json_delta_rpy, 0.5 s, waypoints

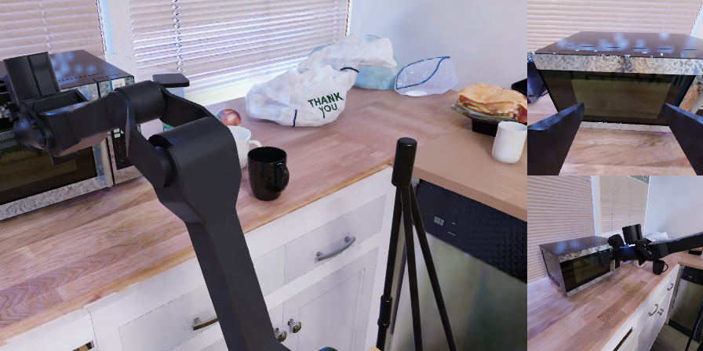R 597 58 235, 96 3 -29, 3 -100 1, 86. Camera -231 218 541, 68 -56 -47, -63 -77 0

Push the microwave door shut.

{"done": true}
